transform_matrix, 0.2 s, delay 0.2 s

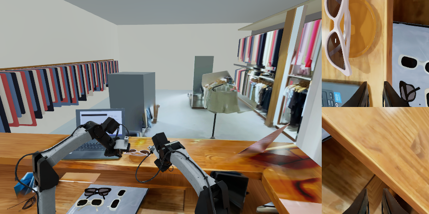R 286 -191 303, 70 1 -72, 52 -70 49, 16. L 328 65 318, 44 -34 -83, -89 0 -46, 17. Camera -476 -219 852, 95 7 -30, 7 -100 0
right matrix: 0.493 0.523 0.696 0.286 0.718 -0.696 0.015 -0.191 0.492 0.492 -0.718 0.303; gripper: 0.016
left matrix: -0.153 -0.887 0.437 0.328 -0.941 -0.005 -0.339 0.065 0.303 -0.463 -0.833 0.318; gripper: 0.017

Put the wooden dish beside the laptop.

right matrix: 0.476 0.462 0.748 0.278 0.677 -0.736 0.023 -0.209 0.561 0.495 -0.663 0.328; gripper: 0.017
left matrix: -0.191 -0.887 0.421 0.331 -0.939 0.040 -0.342 0.037 0.286 -0.461 -0.840 0.314
